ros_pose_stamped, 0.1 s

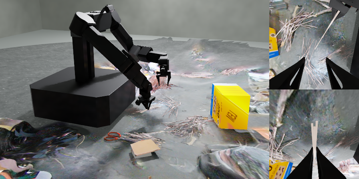R 383 -49 117, 5 17 -99, -94 35 2, 9. L 438 154 225, 13 -42 -90, -98 -19 -5, 58. Camera 901 -1732 893, -32 88 -34, 94 34 0
right_pose: {position: {x: 0.3834, y: -0.0492, z: 0.1169}, orientation: {x: -0.568, y: 0.819, z: 0.055, w: 0.066}}
right_gripper: {position: 0.0086}
left_pose: {position: {x: 0.4379, y: 0.1538, z: 0.2255}, orientation: {x: 0.748, y: -0.624, z: 0.191, w: 0.124}}
left_gripper: {position: 0.0577}

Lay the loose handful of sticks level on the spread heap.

right_pose: {position: {x: 0.3916, y: -0.0495, z: 0.1191}, orientation: {x: -0.568, y: 0.819, z: 0.047, w: 0.070}}
right_gripper: {position: 0.0000}
left_pose: {position: {x: 0.4414, y: 0.1391, z: 0.2066}, orientation: {x: 0.709, y: -0.678, z: 0.146, w: 0.123}}
left_gripper: {position: 0.0516}
